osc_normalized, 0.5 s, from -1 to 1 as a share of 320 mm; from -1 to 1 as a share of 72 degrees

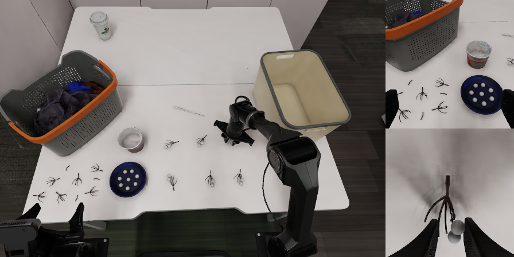R 389 -198 33, -4 -1 -100, -58 -81 4, 24. L 104 305 268, 88 0 -47, -1 -100 -2, 100. Camera -2 -2 866, 48 -5 -88, -3 -100 3

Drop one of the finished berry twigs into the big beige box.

[0.004, 0.000, 0.006, 0.000, 0.000, 0.000, 0.61, 0.000, 0.000, 0.000, 0.000, 0.000, 0.000, -1.00]
